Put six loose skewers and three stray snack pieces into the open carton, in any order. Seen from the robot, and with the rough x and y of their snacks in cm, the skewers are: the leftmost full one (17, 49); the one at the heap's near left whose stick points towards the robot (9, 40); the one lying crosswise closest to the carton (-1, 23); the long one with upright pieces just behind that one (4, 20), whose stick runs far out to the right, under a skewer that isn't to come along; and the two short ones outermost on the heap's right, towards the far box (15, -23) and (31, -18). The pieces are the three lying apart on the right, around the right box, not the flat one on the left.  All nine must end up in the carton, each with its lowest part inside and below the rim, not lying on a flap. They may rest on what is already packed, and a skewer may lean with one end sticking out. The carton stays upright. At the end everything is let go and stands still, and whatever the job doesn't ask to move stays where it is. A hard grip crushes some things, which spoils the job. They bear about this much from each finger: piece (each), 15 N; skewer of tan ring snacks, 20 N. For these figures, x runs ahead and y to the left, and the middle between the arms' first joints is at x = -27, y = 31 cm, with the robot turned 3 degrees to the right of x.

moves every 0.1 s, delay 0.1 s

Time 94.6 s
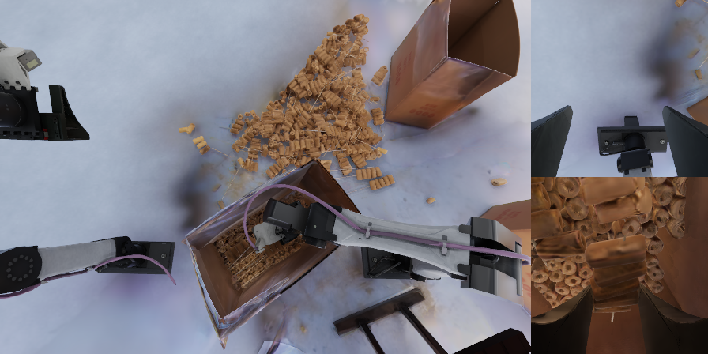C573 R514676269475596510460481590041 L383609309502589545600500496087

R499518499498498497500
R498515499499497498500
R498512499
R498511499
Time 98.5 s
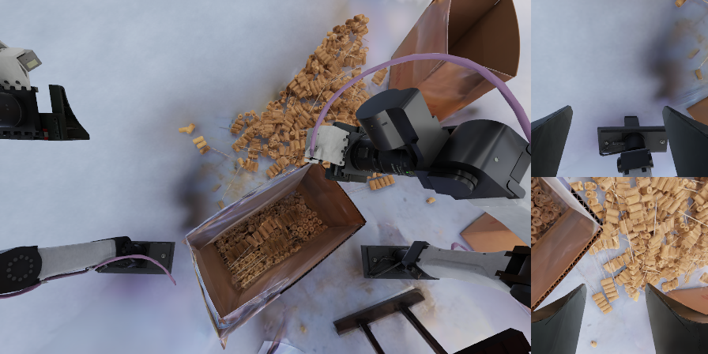C573 R536618299461584538514464592056 L383609309502589545600500496087

R531507530502516502500
R525505522502513502500
R525507521502512501500
R526510523502513501500
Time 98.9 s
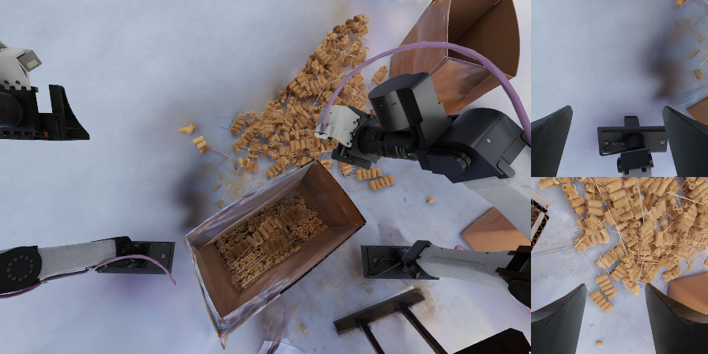C573 R543621309465582544528464589056 L383609309502589545600500496087

R530513528502515501500
R525510520501512501500
R524512520500512501500
R525516523500513501500
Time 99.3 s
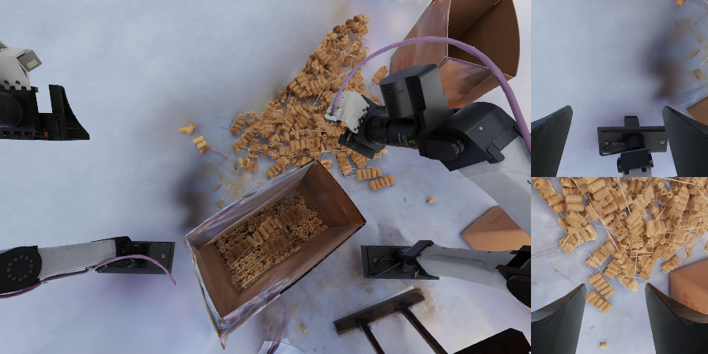C573 R550625318469581550539463584056 L383609309502589545600500496087

R528521527500515500500
R523520519499512499500
R523520519499512500460
R526520522500513500460
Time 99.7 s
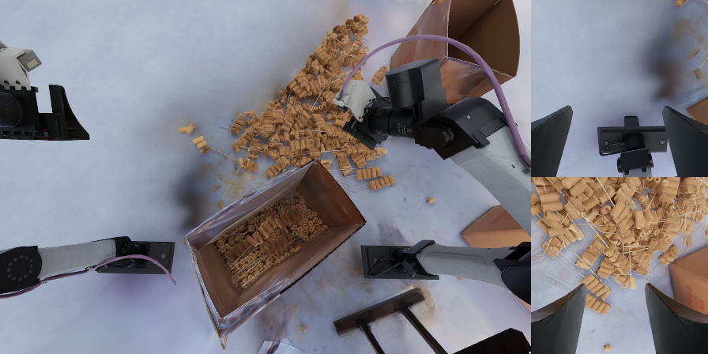C573 R557630326474580554550463579048 L383609309502589545600500496087

R530523526500515501460
R525520518499512500482
R525520517499512500495
R526520520500512500500
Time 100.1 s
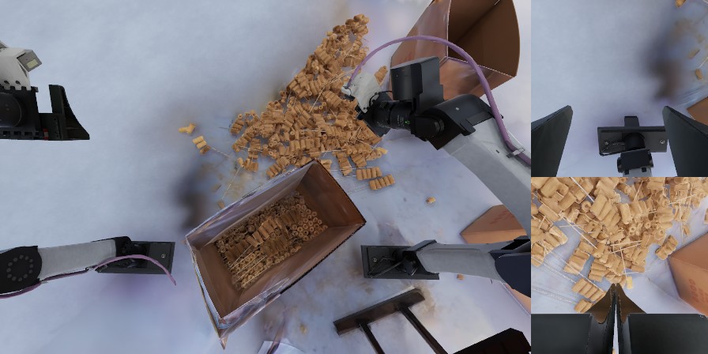C573 R564636334479579557559463572000 L383609309502589545600500496087

R530524524500514500500
R525522516499512500500
R525522515499512500500
R527521518500513501500
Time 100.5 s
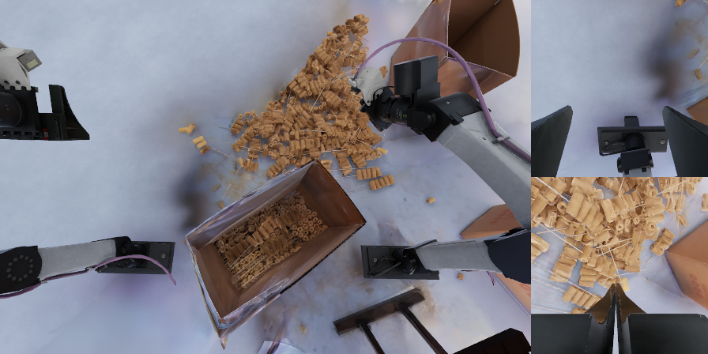C573 R571643342485578560567464565000 L383609309502589545600500496087

R532524522501514501500
R527522515499512500500
R526523514499512500500
R527522517501512500500
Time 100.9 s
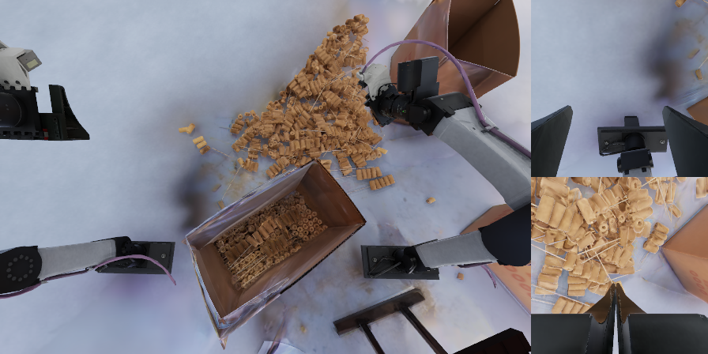C573 R578649350490577563574464556000 L383609309502589545600500496087

R532526520501514501500
R528523513499512500500
R527523512499512500500
R527522516501512501500
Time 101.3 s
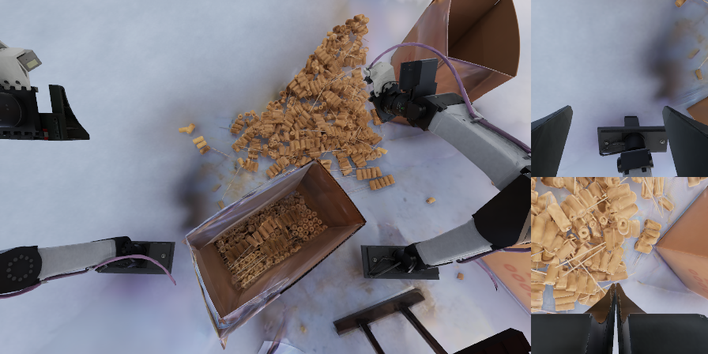C573 R586656356496576565580464547000 L383609309502589545600500496087

R532525519501513501500
R528521513500511501500
R527519514501511501500
R527516519503511501500
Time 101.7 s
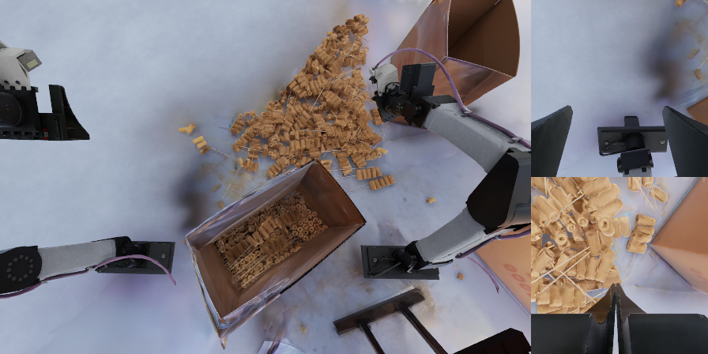C573 R594665362501576565585466539000 L383609309502589545600500496087

R531520522503512501500
R527515518502511500500
R527511521504510500500
R526506524506509500500
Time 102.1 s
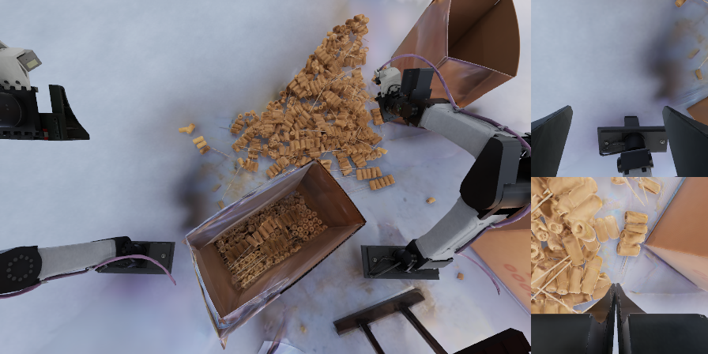C573 R601674367506576565589467531000 L383609309502589545600500496087

R527507524505509501500
R525509519503508501500
R517503515503506500500
R511501513504504500500
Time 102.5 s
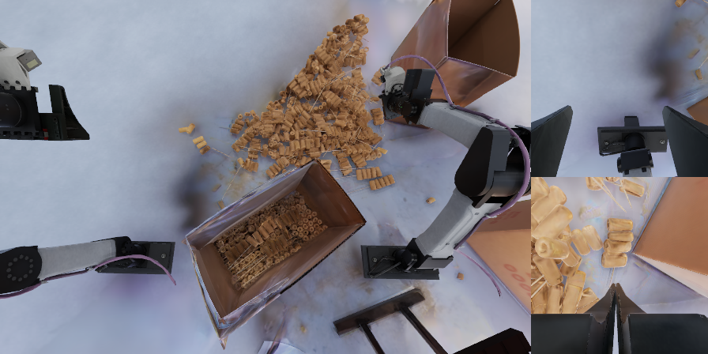C573 R608679372509574566591467525000 L383609309502589545600500496087

R508500513504503500500
R508502512503503500500
R509503510502504500500
R508502509502503500500
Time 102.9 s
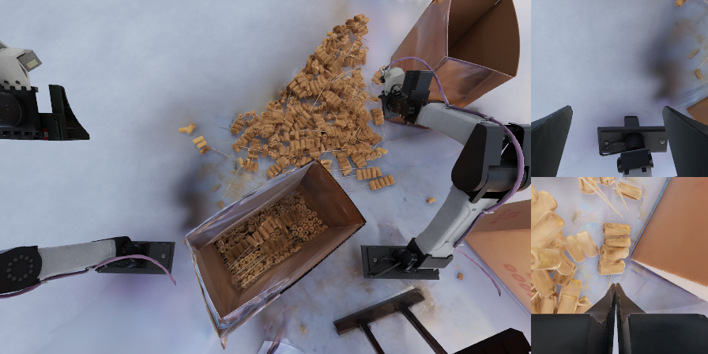C573 R609682374510574567591467524000 L383609309502589545600500496087

R508499510503503500500
R508499511503503500500
R508500510503503500500
R507498509503503500500
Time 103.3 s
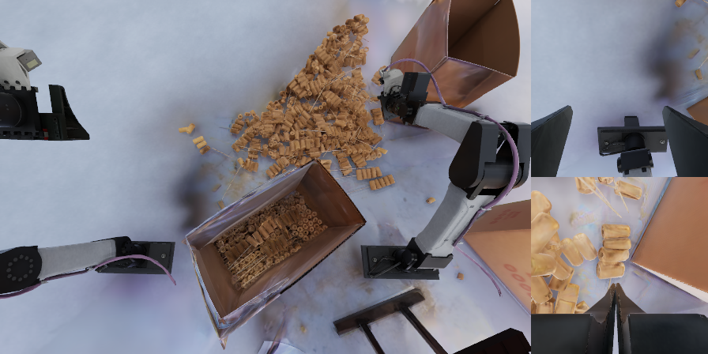C573 R610685375510574567591467523000 L383609309502589545600500496087

R506496507503503500500
R505493507503503500500
R505493506502502500500
R505493506502502500500
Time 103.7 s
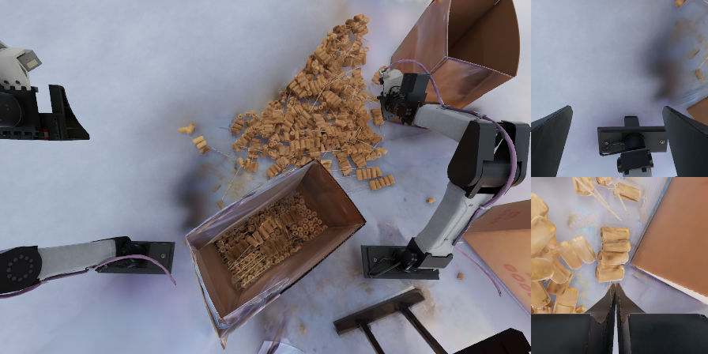C573 R611686376510573568592466522000 L383609309502589545600500496087

R505493506502502500500
R504495504
R503498501
hold
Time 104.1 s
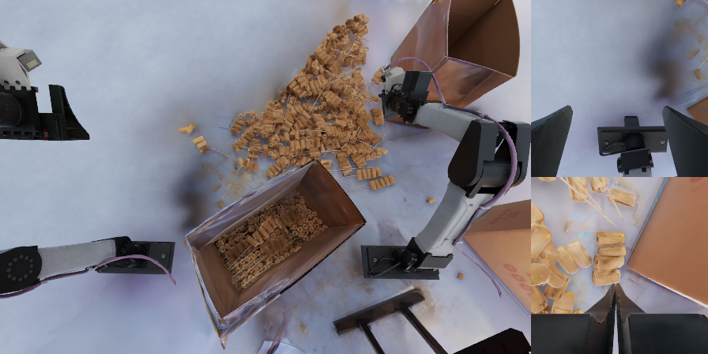C573 R611684378511572569592466521000 L383609309502589545600500496087

hold
hold
R503514505500501499500
R506528509500502498500
R506532508
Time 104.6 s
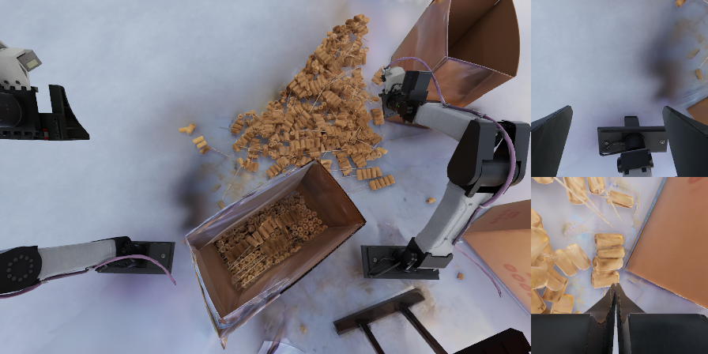C573 R612686379512571569592466520000 L383609309502589545600500496087

R504534505
R503528510
R502521512
R502519509
